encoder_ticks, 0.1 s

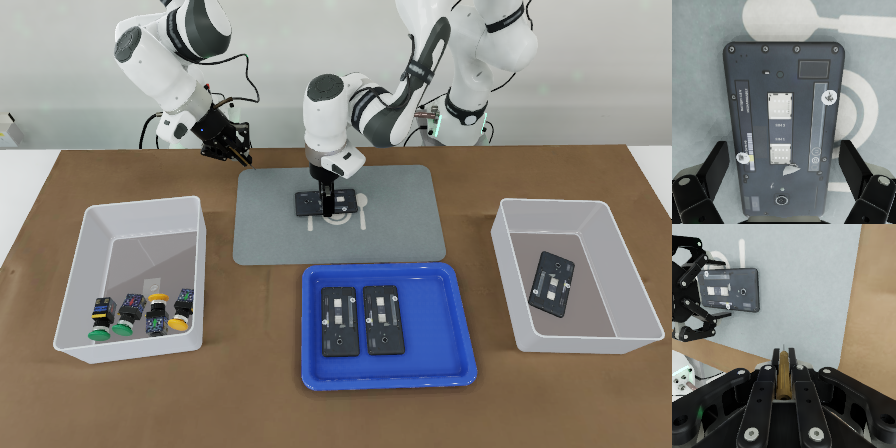R joints 12 -32 6 -161 40 130 -12, 319 -208 115, -3 47 -88, 6 -88 -47, 11. L joints -47 14 -6 -124 4 139 -148, 363 -21 6, 0 0 -100, 100 7 0, 87. Camera 1037 -33 853, -58 3 -81, 3 100 2
2188,1686,2113,220,2503,3524,1913,11,1508,2213,1975,633,2093,3634,370,87

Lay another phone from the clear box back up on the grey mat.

2188,1686,2113,220,2503,3524,1913,0,1518,2170,1967,622,2082,3615,445,88
